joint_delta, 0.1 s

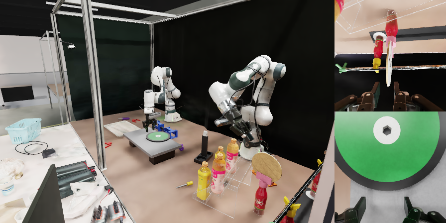R joints 22 27 17 -105 -9 131 -53, 510 -129 129, 0 0 -100, 100 9 0, 66. L joints -15 -17 19 -134 61 111 69, 461 762 366, 4 76 -65, -100 3 -3, 27. Camera 1284 1222 755, -56 -78 -28, -82 58 0

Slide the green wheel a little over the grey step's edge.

R505521496512492507503500
